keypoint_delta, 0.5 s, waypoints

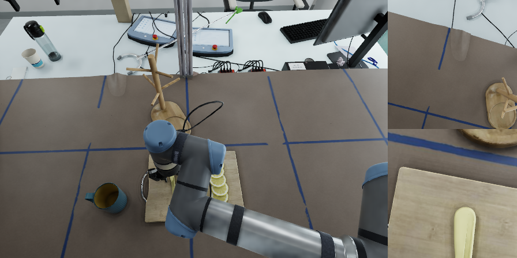R -78 730 234, 1 100 0, 97 0 24, 45. L -375 285 513, 0 100 -1, 96 0 30, 88. Camera 759, 0 86 51, 100 0 0

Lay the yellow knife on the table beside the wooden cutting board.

R502496499497499500505499502 L500500500496500499504500501
